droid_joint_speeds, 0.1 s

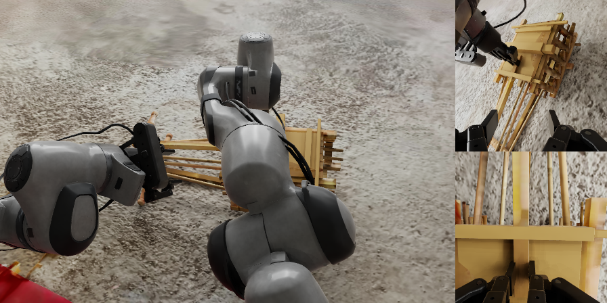R joints 37 54 -36 -56 26 105 -85, 747 -68 207, 6 -3 -100, 100 4 6, 19. L joints -41 -26 12 -160 -25 186 72, 487 82 355, 66 -40 -63, -75 -41 -52, 66. Camera -47 -148 986, 69 14 -71, 20 -98 0

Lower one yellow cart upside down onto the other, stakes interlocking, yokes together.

[0.00, 0.01, -0.01, 0.01, 0.00, -0.02, 0.00, 0.46, 0.00, 0.00, 0.00, 0.00, 0.00, 0.00, 0.00, 0.25]
